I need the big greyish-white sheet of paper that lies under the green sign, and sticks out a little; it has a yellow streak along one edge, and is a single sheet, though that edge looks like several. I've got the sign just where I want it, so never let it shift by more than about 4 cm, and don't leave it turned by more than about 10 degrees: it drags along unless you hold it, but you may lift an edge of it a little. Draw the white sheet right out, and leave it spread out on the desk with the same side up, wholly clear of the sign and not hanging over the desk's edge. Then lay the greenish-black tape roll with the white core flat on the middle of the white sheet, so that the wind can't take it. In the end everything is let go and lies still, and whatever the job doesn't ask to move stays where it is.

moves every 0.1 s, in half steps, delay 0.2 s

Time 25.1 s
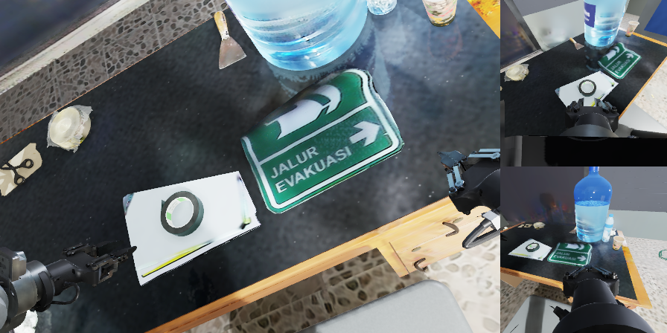C557 R503663324458560568585500553000e573584195 L362678308524582552591500458036e313582195

hold
hold
hold
hold
hold
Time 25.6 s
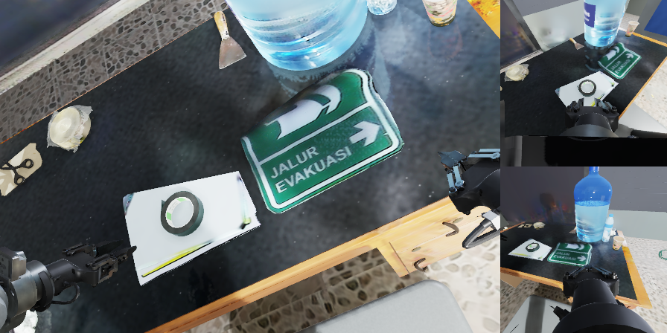C557 R503663324458560568585500553000e573584195 L362678308524582552591500458036e313582195

hold
hold
hold
hold
hold
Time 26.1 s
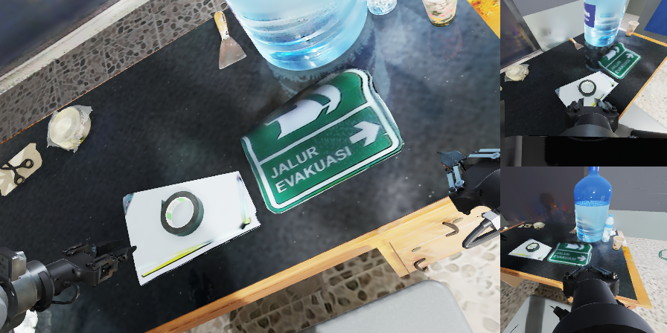C557 R503663324458560568585500553000e573584195 L362678308524582552591500458036e313582195

done
